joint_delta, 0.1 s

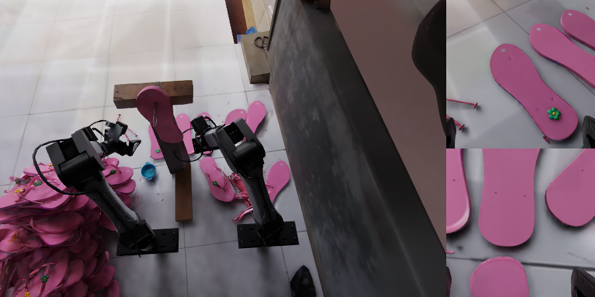R joints 29 128 71 -10 8 18, 413 -8 113, 40 6 -91, 16 -99 1, 85. L joints 31 124 61 5 48 48, 435 330 175, 69 -44 -57, -53 -85 1, 95. Camera -112 -48 1089, 46 -3 -89, -6 -100 0

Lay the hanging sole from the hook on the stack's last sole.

R544313313644573521505 L500500500500500500501
